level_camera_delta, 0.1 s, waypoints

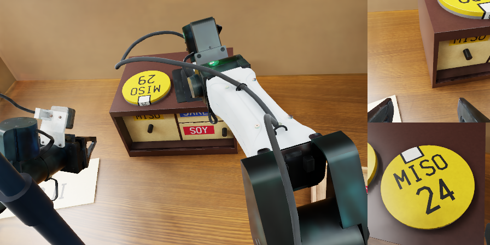R -26 446 559, -11 62 78, 99 4 11, 88. L -315 496 471, 23 47 85, 96 0 -26, 51. Camera 700, -12 71 70, 99 16 0

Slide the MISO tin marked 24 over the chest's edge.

R497502510496492496501 L500500500500501500501
